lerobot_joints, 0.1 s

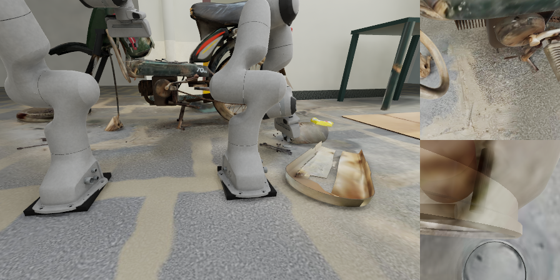R joints -26 24 -24 -151 -21 182 106, 283 -639 45, 0 -22 -97, -100 -4 1, 12. L joints -10 -27 -7 -125 -1 117 38, 454 160 522, 32 -5 -95, -16 -99 0, 16. Camera -646 -98 403, 93 -11 -35, -12 -99 0
{"right_j1.pos": -26.0, "right_j2.pos": 23.9, "right_j3.pos": -23.9, "right_j4.pos": -150.6, "right_j5.pos": -20.7, "right_j6.pos": 182.5, "right_j7.pos": 106.2, "right_grip.pos": 15, "left_j1.pos": -9.9, "left_j2.pos": -26.8, "left_j3.pos": -6.6, "left_j4.pos": -124.9, "left_j5.pos": -0.5, "left_j6.pos": 117.1, "left_j7.pos": 38.0, "left_grip.pos": 20}

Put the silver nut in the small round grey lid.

{"right_j1.pos": -25.3, "right_j2.pos": 27.4, "right_j3.pos": -25.4, "right_j4.pos": -149.7, "right_j5.pos": -19.8, "right_j6.pos": 185.4, "right_j7.pos": 108.0, "right_grip.pos": 12, "left_j1.pos": -9.9, "left_j2.pos": -26.8, "left_j3.pos": -6.6, "left_j4.pos": -124.9, "left_j5.pos": -0.5, "left_j6.pos": 117.1, "left_j7.pos": 38.0, "left_grip.pos": 23}
